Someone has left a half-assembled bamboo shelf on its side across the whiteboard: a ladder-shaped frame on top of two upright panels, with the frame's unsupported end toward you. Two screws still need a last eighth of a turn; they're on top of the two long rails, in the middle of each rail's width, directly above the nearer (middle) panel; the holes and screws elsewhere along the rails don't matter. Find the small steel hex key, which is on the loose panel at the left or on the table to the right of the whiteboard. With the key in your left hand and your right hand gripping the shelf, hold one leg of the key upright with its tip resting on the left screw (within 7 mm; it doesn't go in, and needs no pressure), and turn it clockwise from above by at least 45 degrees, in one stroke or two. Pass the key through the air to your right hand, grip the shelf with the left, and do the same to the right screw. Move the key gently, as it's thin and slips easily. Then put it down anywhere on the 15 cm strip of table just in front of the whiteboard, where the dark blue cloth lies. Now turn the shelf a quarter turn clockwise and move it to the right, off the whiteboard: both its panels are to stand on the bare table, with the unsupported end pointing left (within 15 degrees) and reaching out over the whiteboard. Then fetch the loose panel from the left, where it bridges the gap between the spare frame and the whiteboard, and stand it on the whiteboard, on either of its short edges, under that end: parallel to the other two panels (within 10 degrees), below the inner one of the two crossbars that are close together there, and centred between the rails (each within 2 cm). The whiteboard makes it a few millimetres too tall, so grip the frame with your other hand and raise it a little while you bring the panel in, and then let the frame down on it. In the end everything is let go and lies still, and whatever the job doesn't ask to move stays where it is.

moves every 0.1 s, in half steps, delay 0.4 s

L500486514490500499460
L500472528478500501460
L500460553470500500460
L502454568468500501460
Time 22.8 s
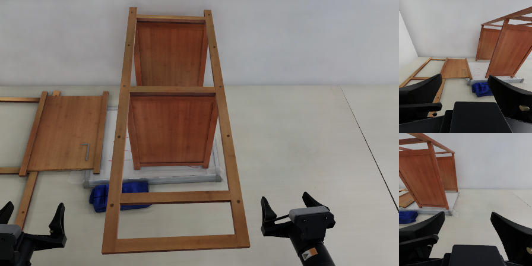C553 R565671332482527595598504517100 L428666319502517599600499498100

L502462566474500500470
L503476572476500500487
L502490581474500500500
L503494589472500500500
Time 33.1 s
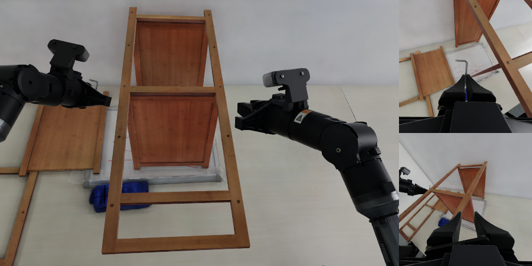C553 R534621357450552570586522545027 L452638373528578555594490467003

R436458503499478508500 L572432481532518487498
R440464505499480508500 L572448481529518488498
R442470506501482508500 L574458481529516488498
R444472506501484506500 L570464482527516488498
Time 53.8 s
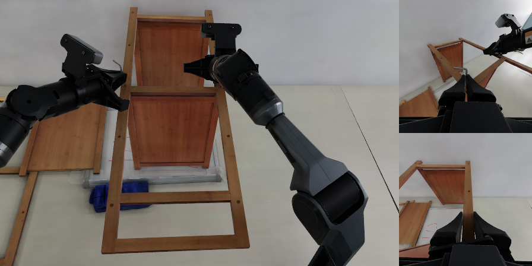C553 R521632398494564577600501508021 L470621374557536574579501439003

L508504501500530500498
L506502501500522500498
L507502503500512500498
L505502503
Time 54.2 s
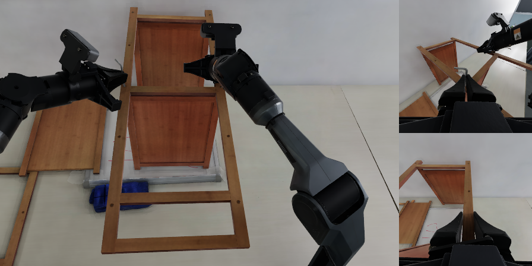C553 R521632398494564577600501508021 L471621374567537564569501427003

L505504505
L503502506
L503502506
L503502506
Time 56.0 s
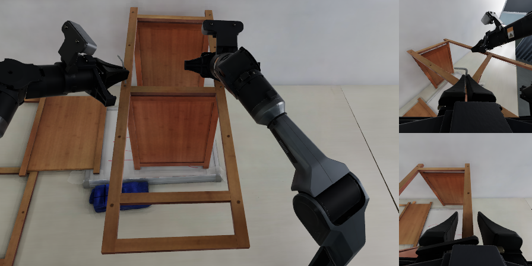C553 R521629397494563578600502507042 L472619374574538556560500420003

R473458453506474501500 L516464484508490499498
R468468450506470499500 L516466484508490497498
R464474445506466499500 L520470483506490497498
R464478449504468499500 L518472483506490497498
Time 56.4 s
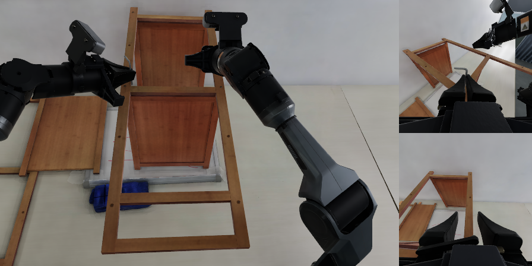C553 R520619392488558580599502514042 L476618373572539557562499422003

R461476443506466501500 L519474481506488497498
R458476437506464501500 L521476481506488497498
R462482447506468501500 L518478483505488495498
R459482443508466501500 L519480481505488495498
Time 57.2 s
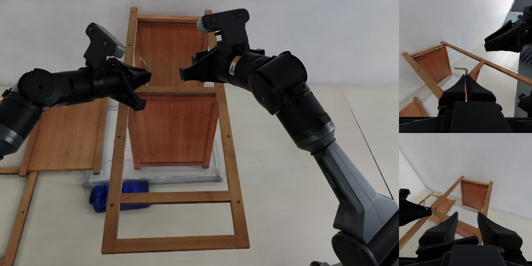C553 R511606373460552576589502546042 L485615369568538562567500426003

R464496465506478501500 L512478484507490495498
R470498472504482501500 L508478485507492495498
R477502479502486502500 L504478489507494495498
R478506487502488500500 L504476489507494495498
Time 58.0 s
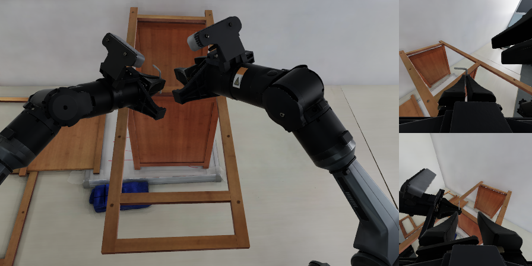C553 R503600359440546566574500567042 L492615365564538566572500430003

R473512498502492500500 L504476487507494493498
R480512501500494500500 L501474490509494495498
R484512504 L497474490509496495498
R487514506 L493474493507496495498
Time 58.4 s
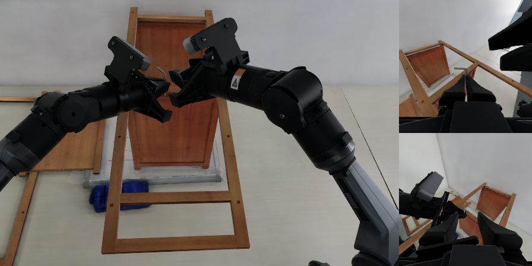C553 R501600358437545564571499570042 L494616364563538567573500432003

R489514508 L493472493507498495498
R489514508 L495472493507498495498
R491514507 L495472493507498495498
R491514507 L495476495507498495498
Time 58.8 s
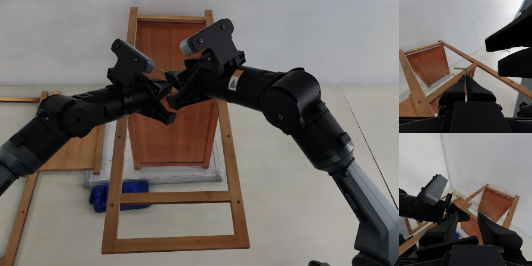C553 R499600357435544562569499572042 L495616363562538568574500433003

R493514505 L497482496505498495498
R497508505 L498492498
R498504502
L500504500
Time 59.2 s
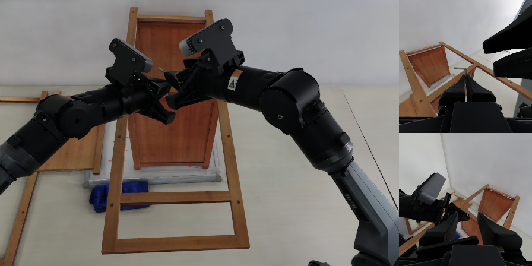C553 R498600357435543562569499573042 L495614363562536569574500433003

L500504500
hold
hold
hold
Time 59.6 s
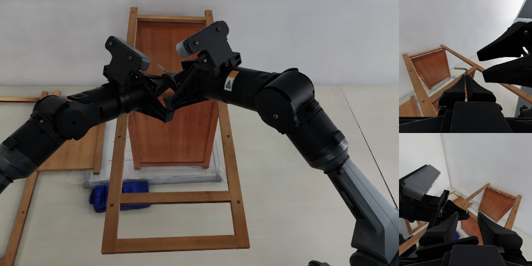C553 R498601358435544562568499573042 L494612362562534571575500434003

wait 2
R491504505500502500479
R481508511502502500479
R480510513500502500489
R482508517
R486506514
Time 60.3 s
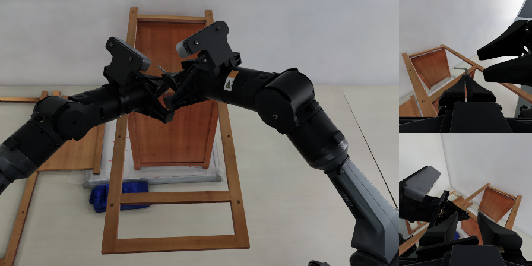C553 R497602358435544562568499573037 L494612362562534570575500434003

R488502512
R493494507
R493492509
R492494511
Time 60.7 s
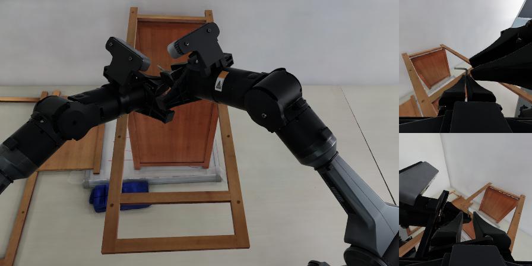C553 R494604360435545561569499573021 L494613362562534570575500434003

R490494512
R493494509
R497494505
R500494502
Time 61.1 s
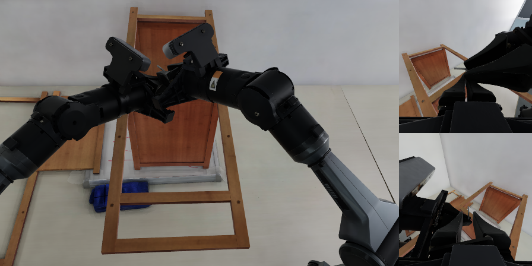C553 R493606361436546561569499573021 L494613362562534570575500434003

R500494502
R500494502
R500494502
R500494502
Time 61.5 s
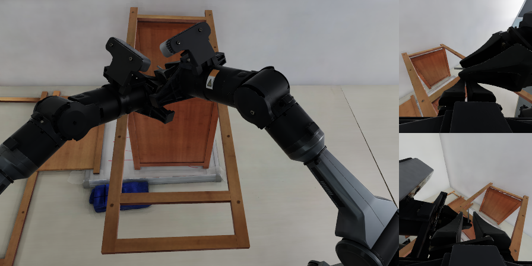C553 R492606362435545562569499573021 L494613362562534570575500434003

R500494500
R500494500
R500496498
R500500500
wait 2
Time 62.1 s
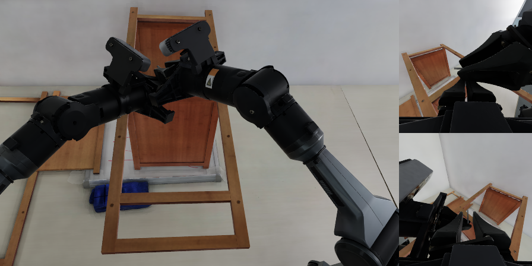C553 R491605363436544562569499572021 L494613362562534570575500434003

R502502500500500500480
R502502500500500500480
R502502500500500500493
hold
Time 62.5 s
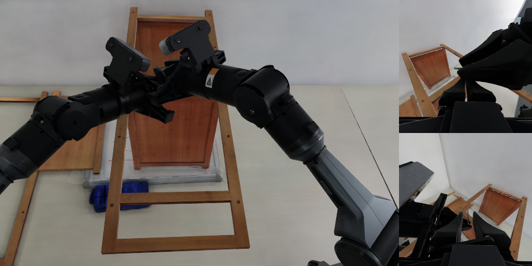C553 R491605363435544562569499572021 L494613362562534570575500434003

hold
hold
hold
hold
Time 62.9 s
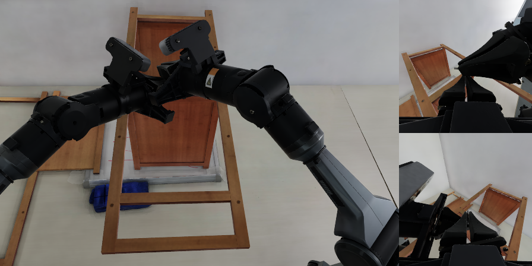C553 R491605363435544562569499572004 L494613362562534570575500434003

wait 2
L500500500500500500540
L500500500500500500540
L500500500500500500528
R500496498 L500500500500500500508
R500496498
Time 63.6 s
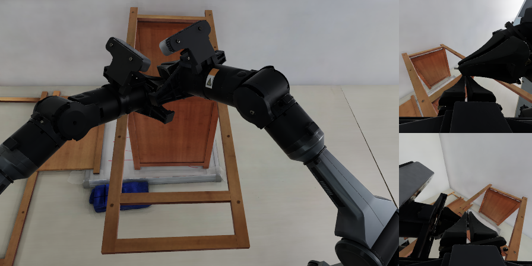C553 R491605363435544562569499572004 L494613362562534570575500434008

hold
R500496500
hold
hold
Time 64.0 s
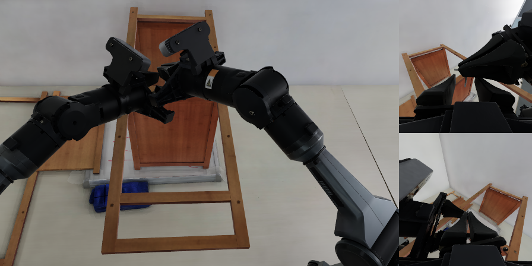C553 R491606363436544562569499572004 L494613362562534570575500434041

L497498496
L495498495
R505496503 L488496488
R509496505 L481498483
R522494513500498498498 L470504486496498503500
R540494522499496496498 L462512489493496505500
R560494534499492496498 L456520506491492507500
R568492536500488498498 L456532519487490508500
R548492523500490500498 L468532519489492508500
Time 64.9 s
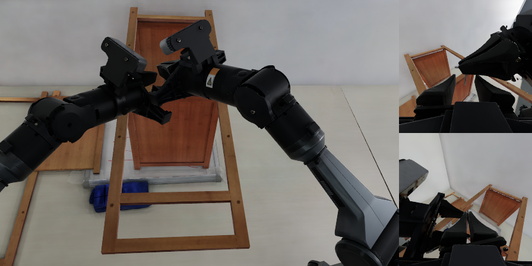C553 R492604363435543562569499572003 L493611361562533571575501434041

R548496521500486500498 L468534531487490510500
R557502528500484500498 L465536548485486510500
R548504525500486500498 L472534545485488510500
R544514526500486500498 L471534551485488508500
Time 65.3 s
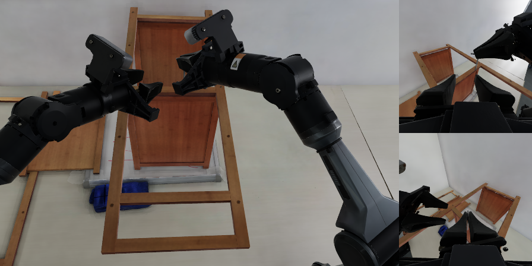C553 R502604369434545560567499575003 L486611361559535573578500437041

R540520526498486502498 L473532552485488508500
R540524526498486502498 L473530552487488508500
R525524519496490501498 L482528539489490508500
R516526514496492501498 L485528533489492508500
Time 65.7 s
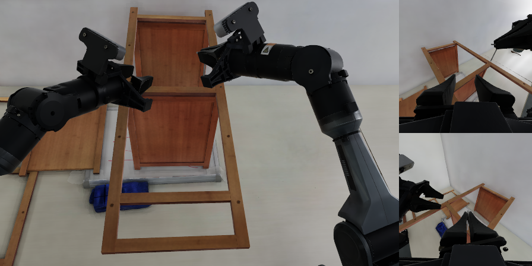C553 R511603372430545556562499579003 L481613367553539575582500443041

R512526510496494501498 L484526531489494506500
R512526510496496501498 L484526529489494506500
R512524510496496501498 L486526526491494505500
R510524511496496501498 L487524524491494505500
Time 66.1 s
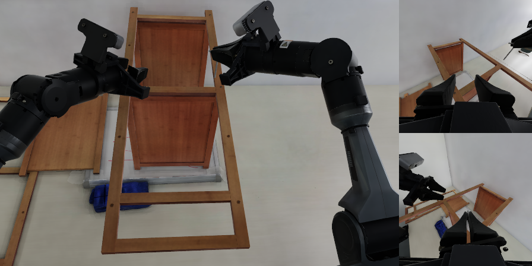C553 R517604375426543552557498582003 L478614374547543577585499448041

R510522511494496501498 L489524522491496505500
R508522511494496501498 L487524522491496505500
R507522509494496501498 L487524522491496505500
R505520507 L490524518493496505500
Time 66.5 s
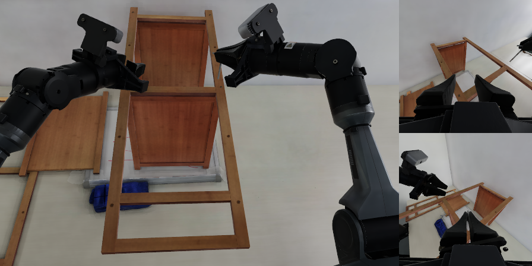C553 R519606376425543551555498583003 L476615377544545577587499450041

R503516506 L494524511493498505500
R501516506 L495522509493498505500
R501516504 L497522507494500503500
R501514504 L497522507494500503500
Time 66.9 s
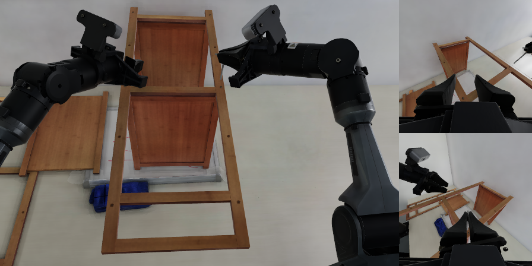C553 R520607377425543549554499584003 L474615380543547577588499452041

R501514504 L497522507494500503500
R501512504 L499520506494500503500
R501508504 L500516502
R500504502 L500510500
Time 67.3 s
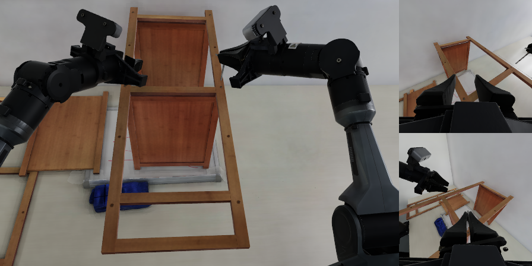C553 R520607377424543549554499584003 L474615380542547578588499453041

L500506500
hold
hold
hold
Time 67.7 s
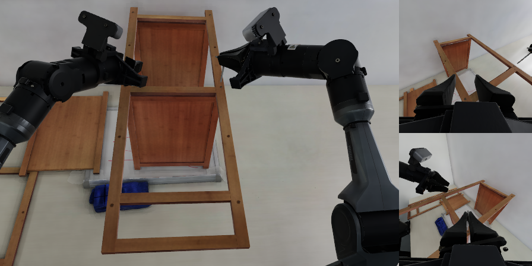C553 R520609378424544548553501585003 L474617381541549577588499453041

hold
hold
R500504500 L498504510496486501500
R500506500500502500498 L493510521494472501500
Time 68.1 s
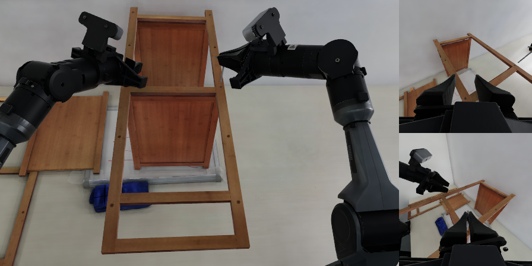C553 R520609378424544548553501585003 L474618381541550576588499453041

R502510500502504500498 L488512530492460501500
R502508502502506500498 L486508530494456501500
R502502500504506501498 L484504531494454501500
R500496498506506501498 L484502531494454501500
R500494498506504501498 L484504531494456501500
R500494498506504499498 L484506529494456501500
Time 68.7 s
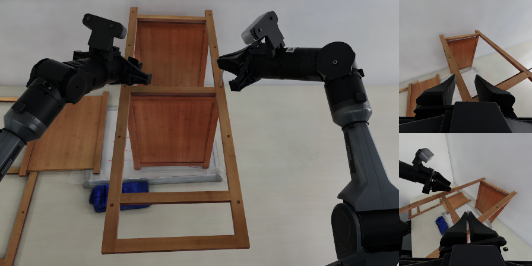C553 R521612378424545547554502584003 L472621385529554579594499467041

R499496496 L487510522496464501500
R497498496 L490510516496472501500
R497498496 L493506509498482500500
R497500496 L496504503500490500500
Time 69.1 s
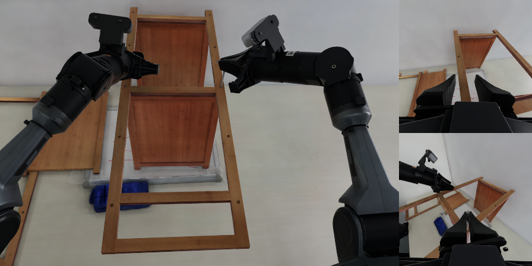C553 R521613379425545550556502583003 L470624390508558581600499491041

R497500496 L500502500
R497500496 L500504500
R497502496 L502508500500498500500
R497502496 L504506499
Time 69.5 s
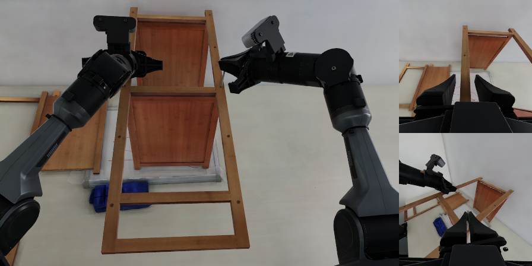C553 R521613379426544551557502582003 L469628393496562579600500505041

R497502496 L504498499
L504496499
L504490501
L504488501
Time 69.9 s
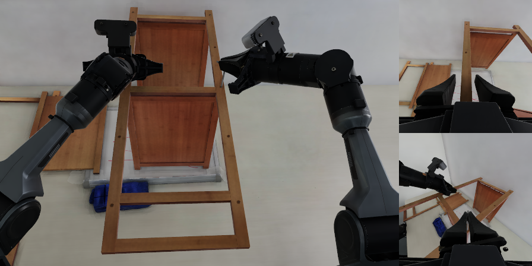C553 R521613379426544551557501582003 L469630393495563577600500507041

L502490502
L502492502
L500494500
L500496500
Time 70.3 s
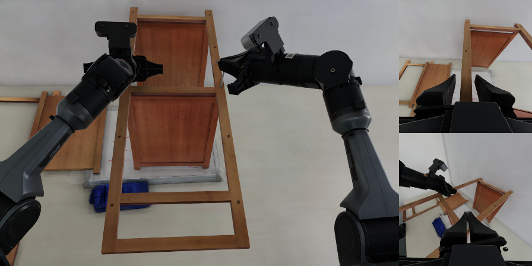C553 R521613378426543551557500582003 L469631392494563577600500507041

hold
hold
hold
L500498500500500500460
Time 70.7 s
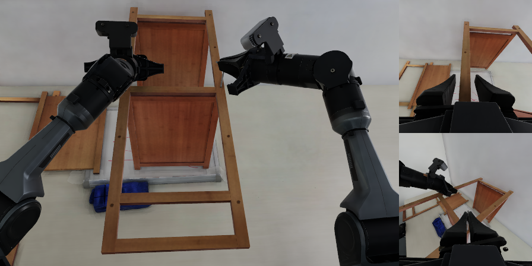C553 R521613378426543551557500582003 L469631393495562578600500507041

L500498500500500500460
L500498500500500500474
L500498500500500498481
L500498500500502500481
L500498500500502500480
hold
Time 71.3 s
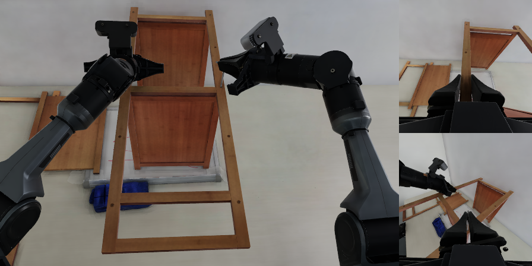C553 R521613378426544551557500582003 L469631393494562578600500507021

hold
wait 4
R500500502498510500498
R502498502498518500498
R503498504498524502498
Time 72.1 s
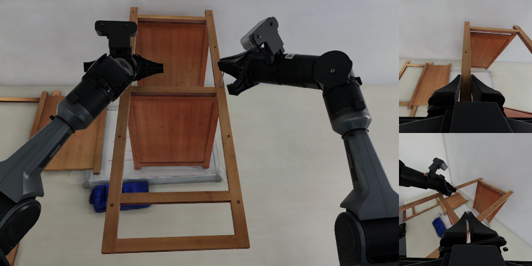C553 R521613378426544551557500582004 L469631393495563578600500507021

R503498506498528502498
R503498506498528502498
R503498506500528502498
R503498506500528502498
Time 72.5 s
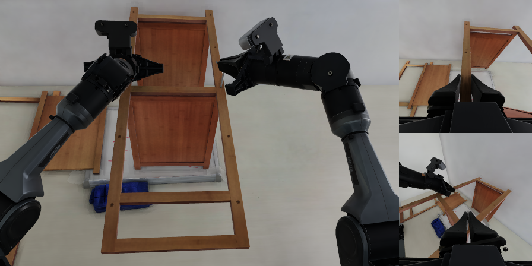C553 R521613378429544555561500579004 L469631393495563578600500507021

R503498506500528502498
R503498506501528504498
R503498506501528504498
R503498506501528504498
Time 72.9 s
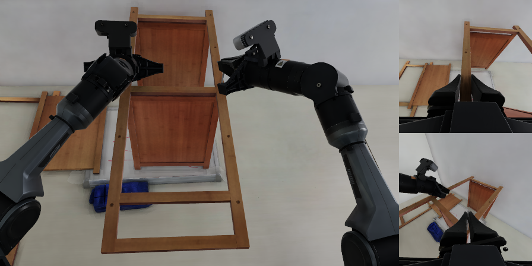C553 R521613378438545565572500569004 L469631393495563578600500507021

R501498506501528504498
R501498504501528504498
R501500504500528502498
R503500504498528502498
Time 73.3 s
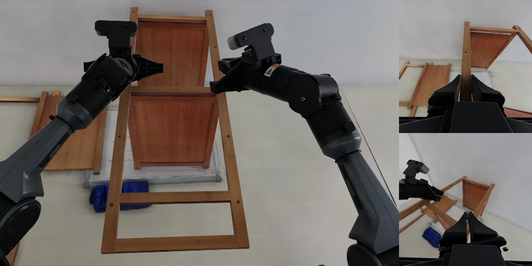C553 R522613378449545573582500557004 L469631393495563578600500507021

R503500504498528502498
R503500504498528502498
R501500506498528502498
R501500508498528502498
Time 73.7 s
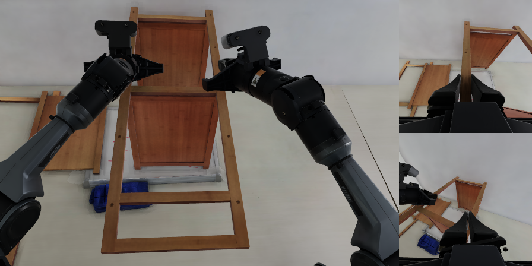C553 R522613379461544581590500544004 L469631393495563578600500507021

R501500508498528502498
R501502506498528502498
R501502506500528502498
R501502506500528502498
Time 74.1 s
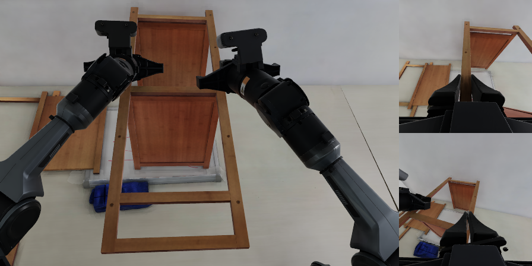C553 R522613378473545585595500530004 L469631393495563578600500507021

R501502506498528502498
R501502506498528502498
R499502506498528502498
R499502504498520500498
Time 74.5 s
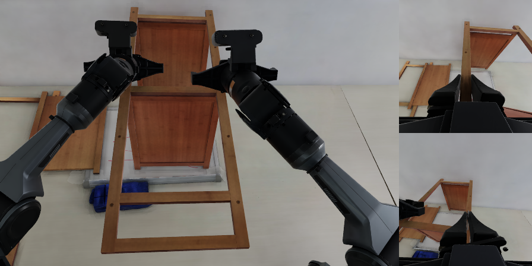C553 R523613378486544589599501515004 L469631393495563578600500507021

R497502505500510500498
R496502503
R494502503
R495502505
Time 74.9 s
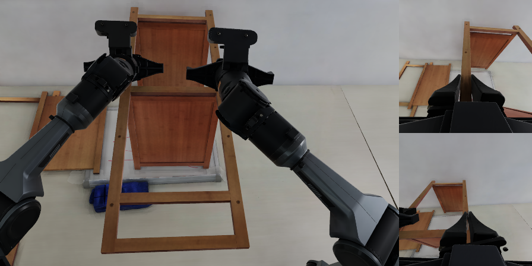C553 R523613379500545589600501500004 L469631393495563578600500507021

R495502505
R494502503
R496502503
hold
hold
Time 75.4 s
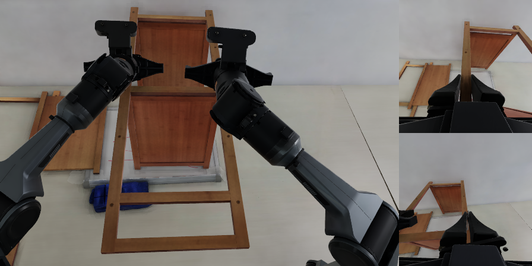C553 R523613379502545590600501497004 L469631393495563578600500507021

R506488499496500503498 L500500500500500500522
R516476498495500505498 L500500500500500500522
R537480492489498510498 L500496498502498500518
R563484487486496514498 L500498498
R576504481481496519498 L497490496
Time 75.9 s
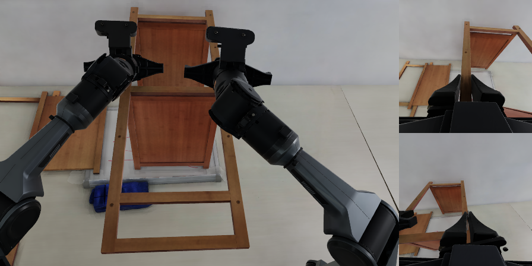C553 R523613379502545589600501497004 L469631393495563578600500506022

R577520474479494521498 L495482495502496498500
R559524477483494521498 L493482493
R545536477483492521498 L482480488
R537546478483492523498 L471476484498494498500
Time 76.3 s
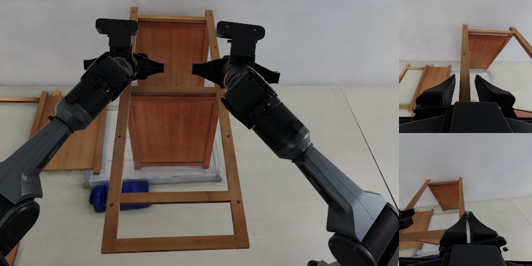C553 R528613379500552585600505497004 L470629393496561579600501504042

R531542479485492520498 L469476482498494498500
R523548480485494522498 L454488478493494495500
R519554481485494524498 L438500475489496496500
R515550482487496524498 L434510475487496496500
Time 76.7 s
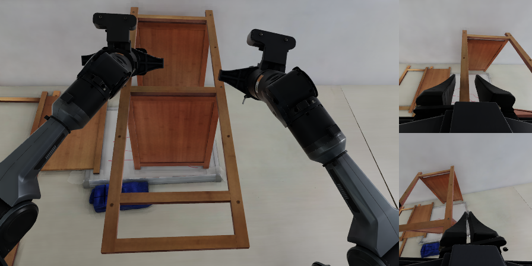C553 R539621375494564577599515496004 L470624392497558581600500504042

R510552482487496524498 L432528476485496496500
R504554483488496526498 L432542476483498496500
R502554486488498526498 L436546477483498496500
R498556486488498526498 L438552477483500496500
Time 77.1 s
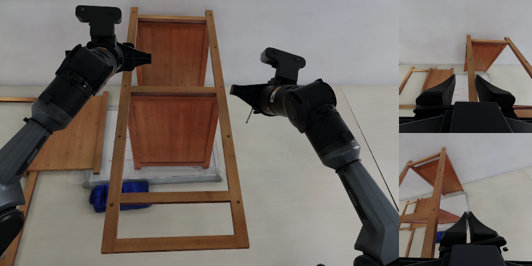C553 R543633372485573567597525495004 L463619388497558581600499504042

R496558484489498524498 L440556477483500496500
R494558485489500524498 L442558478483500496500
R492560485489500524498 L444562478483498496500
R490560487489500522498 L446564476485498496500
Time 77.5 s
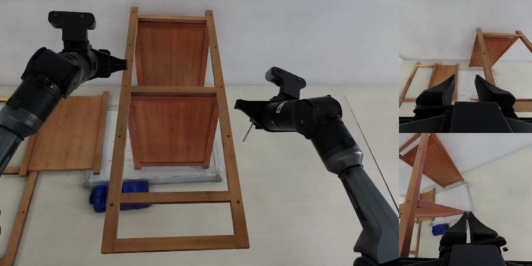C553 R545646369475579556593535491004 L451622384497563578600500504042

R488564490489500522498 L448566475485498496500
R484568488489500520498 L448566475485496496500
R482570487487500520498 L448566475485496496500
R482568487487500518498 L450566475487496496500
